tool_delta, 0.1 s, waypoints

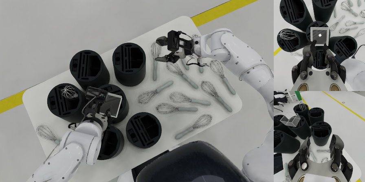R 81 911 359, -93 38 5, 6 1 100, 68. L -122 897 118, 13 83 53, 97 0 -23, 21. Camera 1227, 0 98 21, 100 0 0

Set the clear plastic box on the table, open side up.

R493510482499500500501 L499501509501499500501
